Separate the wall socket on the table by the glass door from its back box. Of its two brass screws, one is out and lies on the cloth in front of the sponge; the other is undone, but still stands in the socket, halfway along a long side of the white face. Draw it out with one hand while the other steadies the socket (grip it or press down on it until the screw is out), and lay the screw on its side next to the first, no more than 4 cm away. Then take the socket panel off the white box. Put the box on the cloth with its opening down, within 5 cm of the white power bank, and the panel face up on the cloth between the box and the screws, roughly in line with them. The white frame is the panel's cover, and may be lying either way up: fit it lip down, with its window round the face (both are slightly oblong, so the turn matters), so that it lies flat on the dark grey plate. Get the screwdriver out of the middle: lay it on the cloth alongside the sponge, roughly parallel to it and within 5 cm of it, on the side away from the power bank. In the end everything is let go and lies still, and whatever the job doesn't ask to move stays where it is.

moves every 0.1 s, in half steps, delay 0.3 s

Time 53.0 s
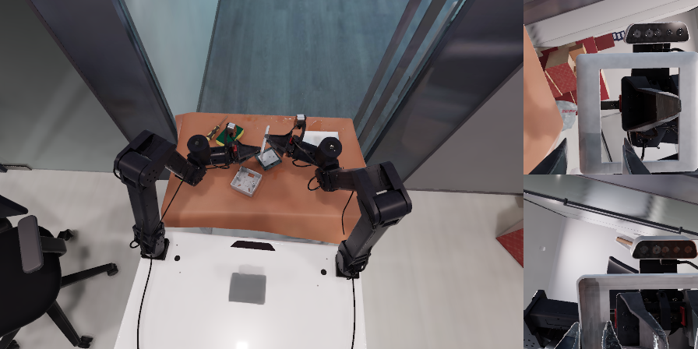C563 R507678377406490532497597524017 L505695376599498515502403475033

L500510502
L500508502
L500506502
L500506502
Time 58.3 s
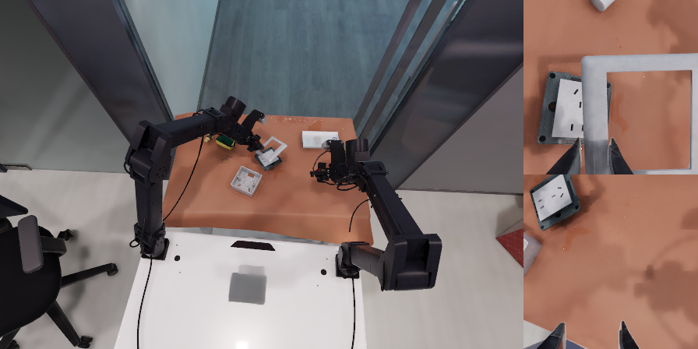C563 R556711362469585542595526517034 L506717394559580509559465427016

R531522488498502470500 L493528518517514541490
R516508495499502486500 L493526516517514539490
R504502498 L493528511512510529490
L494528504507506518490
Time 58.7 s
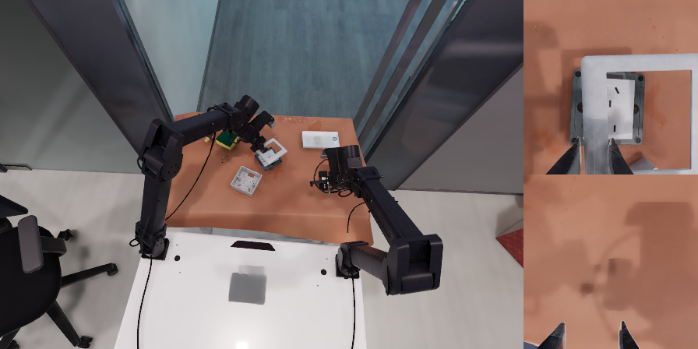C563 R563717359492591541599502515034 L506722398539591514558488419017

R502502496 L496526502503504510490
R502502496 L500520502503504508490
R502502496 L502518502502502506490
R502502496 L504514502502502506490
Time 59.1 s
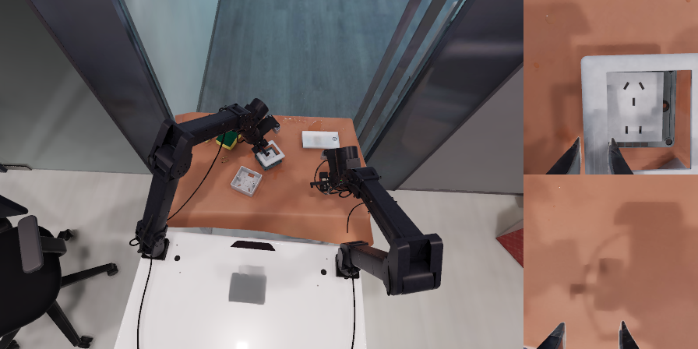C563 R564717359493591541599501515034 L505728400527595518555501416017

R500502496 L504512504504502504490
L502512502502502504490
L502510500
L500506498
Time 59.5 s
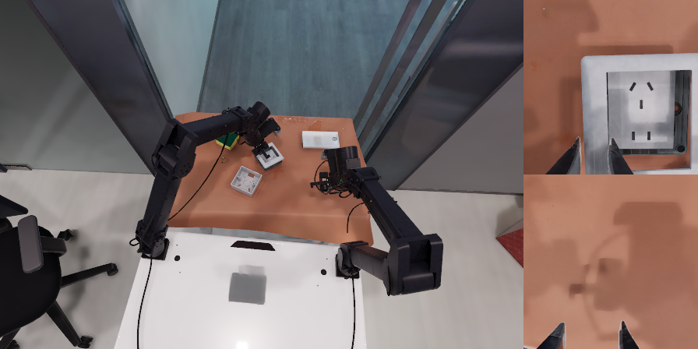C563 R564717359494591541599500515034 L505731400523595520554504416017

hold
hold
hold
L502506498
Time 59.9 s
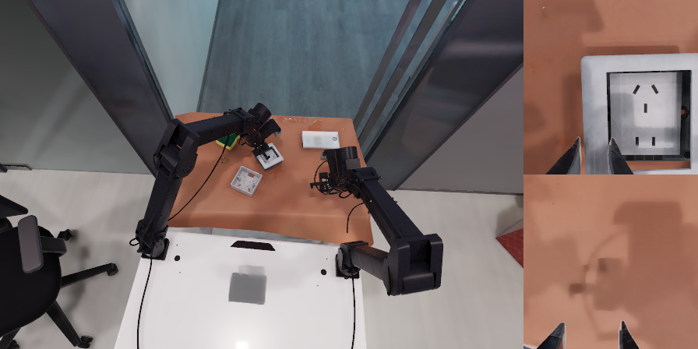C563 R564717359494591541599500515034 L505732400523595520553505416017

L504512498
L504516498
L502516498
L502516498
L504514498
L504510498
L502504498
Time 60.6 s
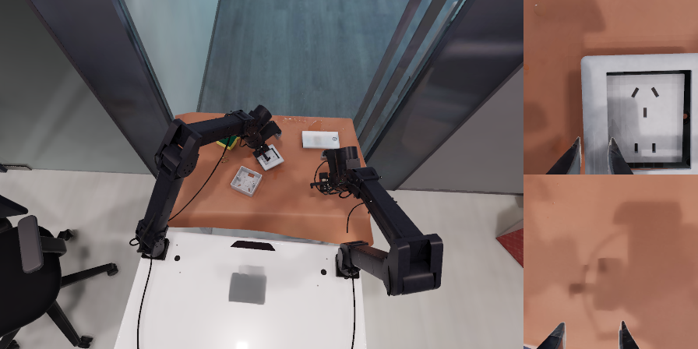C563 R564717359494591541599500515034 L505735400523595520553505415017

hold
hold
L496502500
L494502500
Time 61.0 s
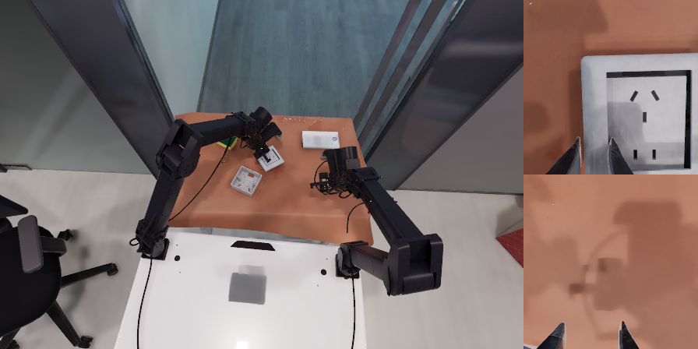C563 R564717359494591541599500515034 L505736400523595520553505415017

L492502501
L488504499500502502490
L490502499
L492502499
L492504497
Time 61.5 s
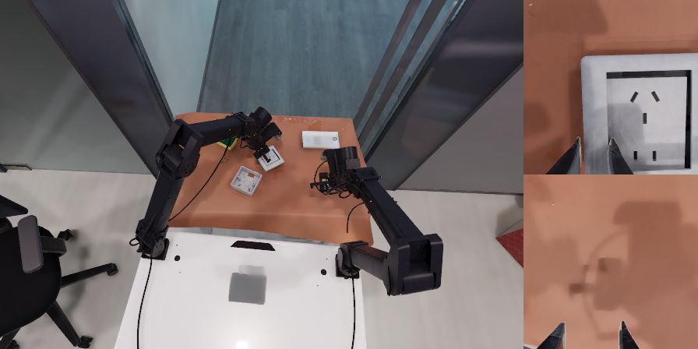C563 R564717359494591541599500515034 L506736400524595521553505415017

L492502497
L492502497
L490502499
L492502497
L494504496
L496502496
L496502498
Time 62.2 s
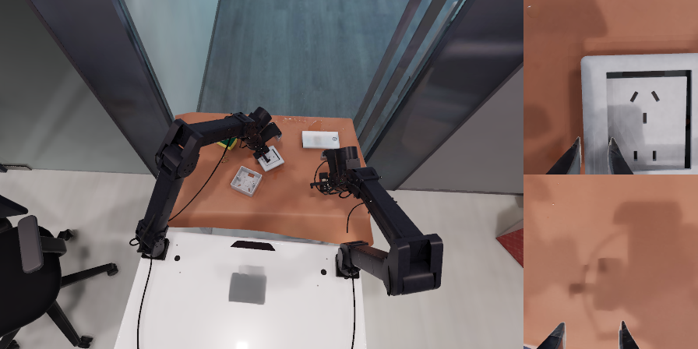C563 R564717359494591541599500515034 L505736400524595520552505415017

L496502498
L498502498
L496502498
L496502498
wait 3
L496502500
